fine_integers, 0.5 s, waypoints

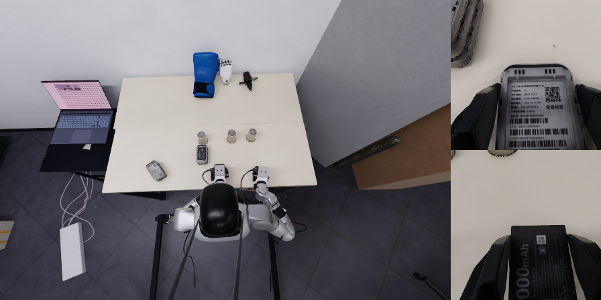R 231 -213 57, 81 -14 -57, -17 -99 0, 48. L 258 7 21, 81 0 -59, -1 -100 -1, 63. Camera 0 -15 1006, 35 -2 -94, -6 -100 0
23136,-21344,5662,27045,-2280,14217,4836,25759,657,2062,-27989,194,-14173,6288

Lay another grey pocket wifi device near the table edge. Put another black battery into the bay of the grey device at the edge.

23146,-21332,5666,27046,-2288,14224,3741,26095,826,2359,-27895,105,-14399,5185
